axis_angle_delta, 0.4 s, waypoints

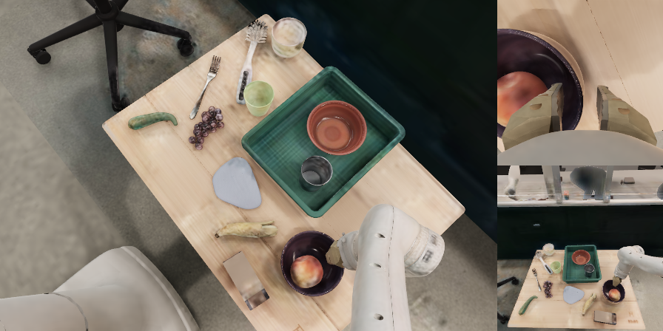R 528 -261 53, -14 8 -99, 86 -49 -16, 37. Camera 332 -173 934, 20 24 -95, 75 -66 -1

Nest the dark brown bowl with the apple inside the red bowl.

position: -0.1 0.1 -0.2; rotation: -0.44 0.30 0.85 0.2; gripper: 0.0
